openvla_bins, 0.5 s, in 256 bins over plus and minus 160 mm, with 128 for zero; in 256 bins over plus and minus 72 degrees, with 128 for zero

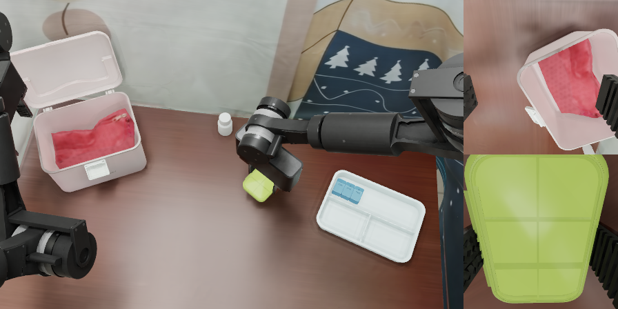R 74 53 1064, 1 45 89, 75 59 -31, 63. L -419 -46 938, -1 44 90, 12 -89 44, 80. Camera 1045, 0 -46 -89

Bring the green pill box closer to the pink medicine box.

75 169 133 129 131 136 72 128 128 128 128 128 128 255
